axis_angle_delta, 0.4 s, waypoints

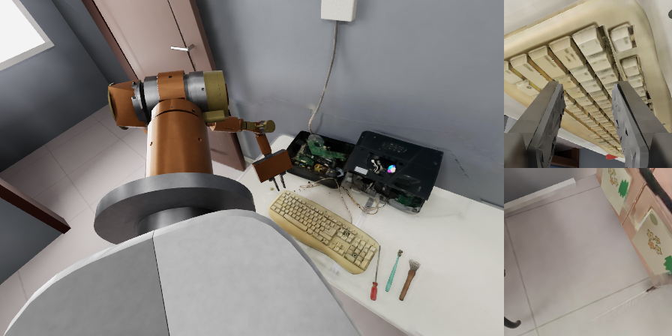R 698 -444 173, 67 -1 -74, 0 -100 2, 84. L 372 645 78, 1 -51 -86, 100 -3 3, 21. Base. Head 65 56. Camera 133 54 952, 15 65 -74, 89 -41 -18

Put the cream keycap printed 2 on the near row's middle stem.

right position: 0.0 0.0 0.0
left position: -2.6 8.8 -2.1; rotation: -0.22 0.39 0.89 5.1; gripper: 2.2
base: 0.0 0.0 0.0
head: -0.1 0.0
